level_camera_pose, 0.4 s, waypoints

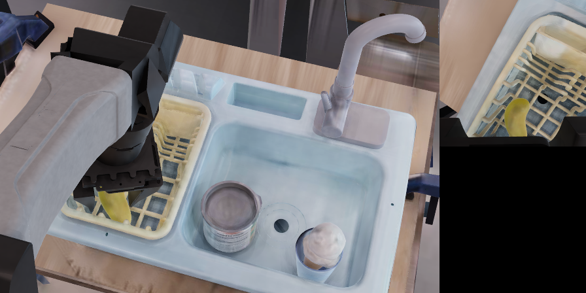R -123 673 340, -25 94 21, 95 20 24, 42. Camera 748, 0 85 52, 100 0 0
R469668335475594521595520524042

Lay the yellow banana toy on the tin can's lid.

R469673338476593528596518521043
